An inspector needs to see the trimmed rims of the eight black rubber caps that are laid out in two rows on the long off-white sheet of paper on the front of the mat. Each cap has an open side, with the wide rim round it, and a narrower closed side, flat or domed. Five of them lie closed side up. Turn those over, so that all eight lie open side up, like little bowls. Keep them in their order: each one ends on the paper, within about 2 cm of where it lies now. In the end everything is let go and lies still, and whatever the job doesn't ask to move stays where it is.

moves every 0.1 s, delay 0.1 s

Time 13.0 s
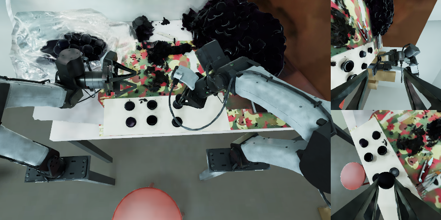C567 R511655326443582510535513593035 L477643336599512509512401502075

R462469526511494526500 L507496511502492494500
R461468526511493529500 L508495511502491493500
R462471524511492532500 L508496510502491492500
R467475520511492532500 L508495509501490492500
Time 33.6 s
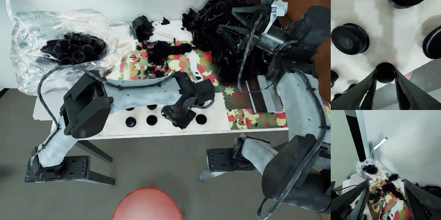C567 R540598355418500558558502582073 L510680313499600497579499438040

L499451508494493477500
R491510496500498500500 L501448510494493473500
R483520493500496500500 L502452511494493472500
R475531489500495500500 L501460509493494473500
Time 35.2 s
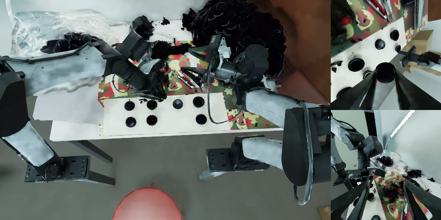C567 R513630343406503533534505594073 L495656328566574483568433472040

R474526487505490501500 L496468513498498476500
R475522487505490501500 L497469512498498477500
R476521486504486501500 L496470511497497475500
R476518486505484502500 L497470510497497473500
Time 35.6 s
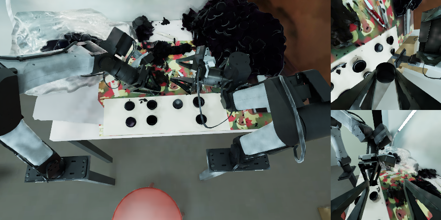C567 R506638341403503524524505597073 L492653332576563484560422480040

R482512489505486502500 L500471507499498477500
R486503490505487502500 L501470507499498476500
R491496490506487502500 L503468508500497473500
R487498491504491502500 L501469507499496471500
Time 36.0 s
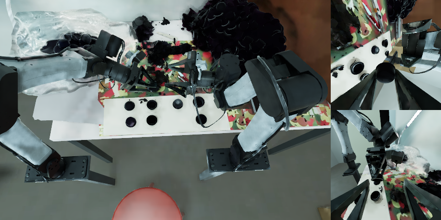C567 R501642340401502513513504599073 L490652335587548485547412489040

R484504492502494501500 L500468509498495470500
R484507492499497500500 L503465509500495468500
R486506496498499499500 L504464509501495468500
R489505499 L502471506501496472500
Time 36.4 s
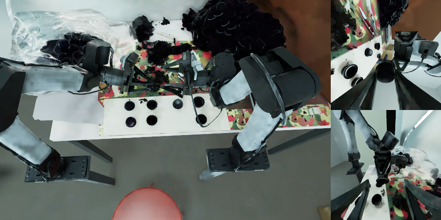C567 R497642338400501506506501600073 L488651336596526492527404501040

R490506500 L500475504502497475500
R492507499 L498475502504497479500
R495506499498500499500 L500471501507500484500
R498505499498499500500 L502467500509502489500
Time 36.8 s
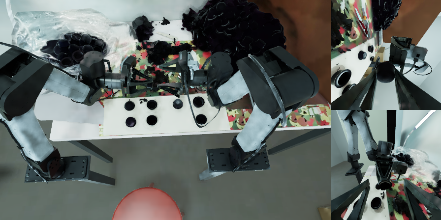C567 R494641338400501506506501600073 L488651338600507497508401510040

R500504498 L503469500509502492500
R500504498 L502476499508502494500
R499503497 L502478500508502495500
R499503497 L502479499508502495500
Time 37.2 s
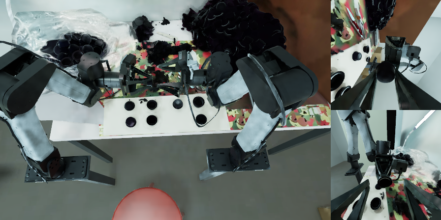C567 R494641339400501506506501600073 L489648338600504497505400509040

R499504497 L502480499508502496500
R499504497 L502480499508502496500
R499503497 L502480499508502496500
R499504497 L502480499508502496500
R499504497 L502480499508502496500
R499503497 L502480499508502496500
R499504497 L502480499508502496500
R499503498 L502481499507502496500
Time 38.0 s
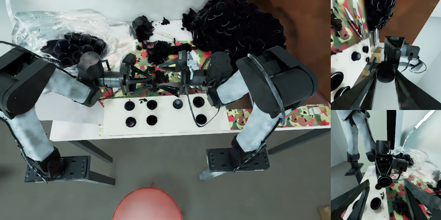C567 R494641339400501506506501600073 L489647338600503497504400507040

R499503497 L501486499506502497500
R499504497 L501493499504501498500
R499503498 L500497499
R500504498 L500498500
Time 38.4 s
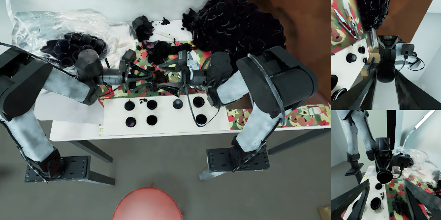C567 R494641339400501506506501600073 L489644338600501495501400503040

R500504498
R499504497
R490506496 L500498500
R481509496497499499500 L500497500502500499500
R479509497497500499500 L500498500
R480508499497501499500 L500498500
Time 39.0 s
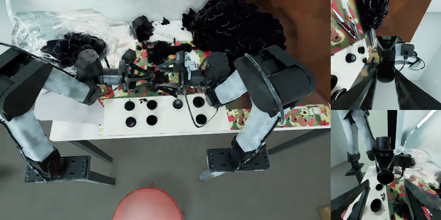C567 R490642338400501504504501600073 L489643338600501495501400502040

R488508501497502499495
R492508502497502499495
R497505501497501499492
R500502500498500499492
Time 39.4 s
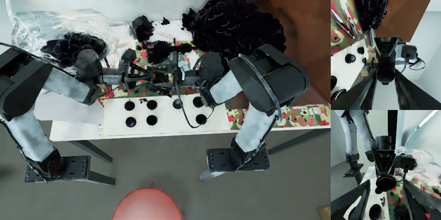C567 R487642338400500505505500600067 L489643338600500495500400501040

R500502499498500499492
R500502498499500500492
R499501497499500500492
R500500497500500500492
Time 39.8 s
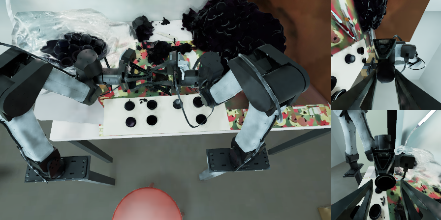C567 R487642339400501505505502600056 L489643338600500495500400500040

R500500497500500500492
R500500497500500500492
R500500497500499500492
R500500497500499500492
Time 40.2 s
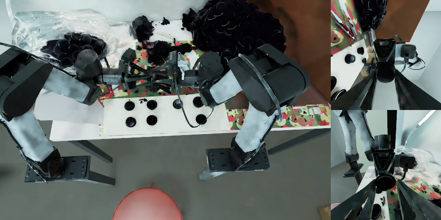C567 R487642339400501505505502600045 L489643338600500495500400500040

R500500497500500500492
R500500498500500500492
R500500498500500500492
R500500499500500500495
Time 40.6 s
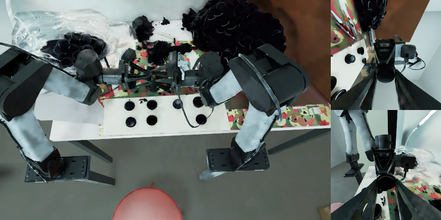C567 R487642338400501504504502600039 L489643338600500495500400500040

R500500498500500500495
R500500498500500500506 L500501500500500500516
L500500500500500500516
L500501500500500500511
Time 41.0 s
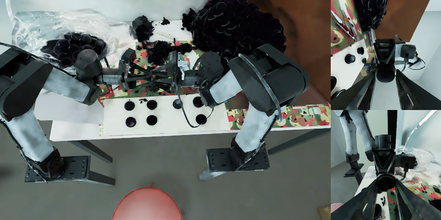C567 R487642338400501504504502600039 L489643338600500495500400500054

hold
hold
hold
R502501499499501497500 L498502500498500501519
R504501500498501493500 L497503500497500502519
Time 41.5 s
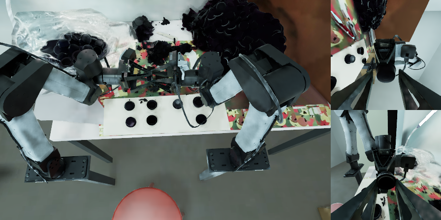C567 R487642338400501504504501600039 L489642338600500495500400500063

R508503499497503486500 L493503500497500502510
R511508498495503480500 L490503500497499501500
R515516495493504475500 L488501500
R520525492490505471500 L487500499
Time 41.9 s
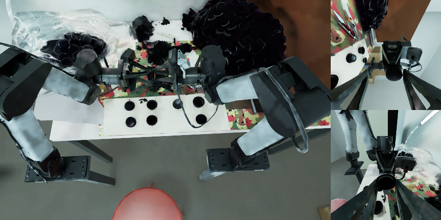C567 R489638337401511506506499600039 L488643339600501495501400502073

R525535483488505469500 L487500498
R529540476487505468500 L487498497
R529543471487504468500 L487497497
R528541469488504469500 L487497496500500500500
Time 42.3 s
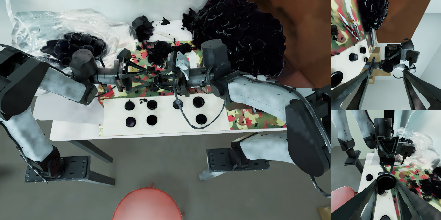C567 R496644332409540512514502599039 L484643339600501496501400502073

R525538469490504469500 L487497496
R523535468491503470500 L487497496
R521534470492503470500 L488495495500499500500
R521534473492504471500 L488495495
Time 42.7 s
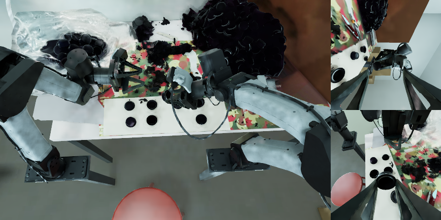C567 R502653324422562510517505598039 L481642339600501496501400502073

R520535475493505471500 L491495495
R519535478493506471500 L493496496
R517532484494508471500 L495498496
R515531489494509471500 L496501496
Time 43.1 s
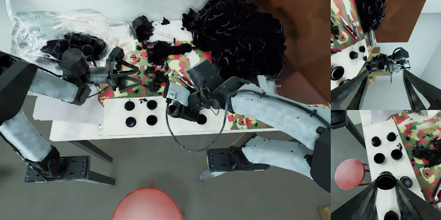C567 R506663315442581507519505598040 L479640338600500497500400500073

R512526495494509471500 L496503497
R510521499494509472500 L496503498497499501500
R509516500495509473500 L496503498497499501500
R509514500495509473500 L496503498497499501500
